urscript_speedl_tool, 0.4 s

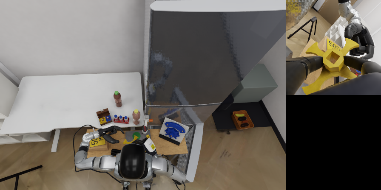R -44 1150 282, -98 20 7, -8 -66 74, 34, tips -19 97 189, -19 145 197, -18 100 111, -38 101 108, -57 105 101. L -139 1127 339, 89 11 -44, 42 17 89, 61, tips 10 85 196, 11 161 200, 12 102 112, 31 108 109, 50 113 101. Camera 1278, 2 85 53, 100 -2 0

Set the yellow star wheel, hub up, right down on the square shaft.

speedl(in_tool([-0.108, -0.014, 0.019, 0.06, -0.23, 0.60]), a=5) # right
rq_move(255) # right
set_thumb([0.000, 0.000, 0.000]) # right
set_index([0.000, 0.000, 0.000]) # right
set_middle([0.000, 0.000, 0.000]) # right
set_ring([0.000, 0.000, 0.000]) # right
set_little([0.000, 0.000, 0.000]) # right
speedl(in_tool([0.017, 0.012, -0.080, -0.50, 0.46, 0.10]), a=5) # left
rq_move(81) # left
set_thumb([0.000, 0.000, 0.000]) # left
set_index([0.000, 0.000, 0.000]) # left
set_middle([0.000, 0.000, 0.000]) # left
set_ring([0.000, 0.000, 0.000]) # left
set_little([0.000, 0.000, 0.000]) # left
